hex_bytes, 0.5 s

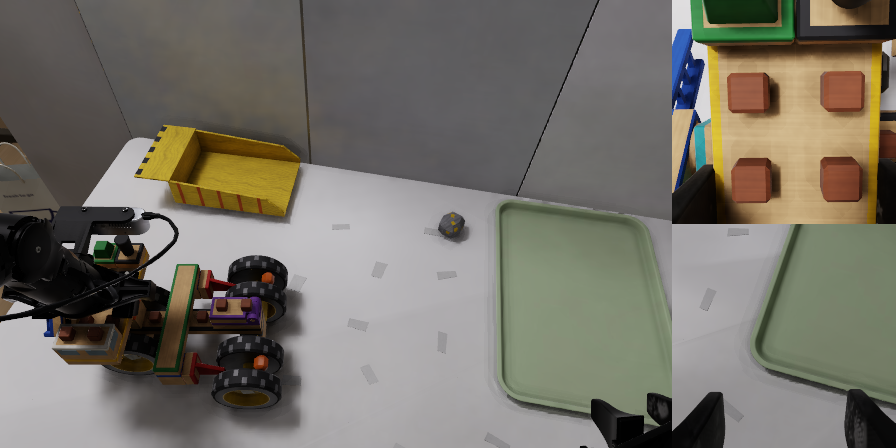R 275 478 158, -7 70 71, 100 0 10, 51. L -292 565 317, -2 96 27, 100 1 1, 63. Camera 693, 0 78 62, 100 0 0

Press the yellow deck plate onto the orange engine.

8008008008008008007DF7FA8008067FE8147FBC80
